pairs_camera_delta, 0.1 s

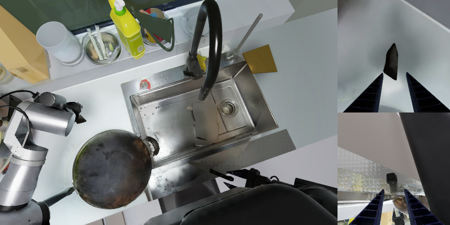R 243 270 674, -59 1 81, -38 88 -30, 41. L -404 13 698, -32 -4 95, 62 -77 17, 47. Camera 937, 0 -22 -97

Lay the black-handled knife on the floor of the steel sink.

R: position x=-12 y=-4 z=+6 rotation rx=+0.1 ry=-0.2 rz=-0.5 grip=+1 | L: position x=+0 y=+0 z=+0 grip=+1
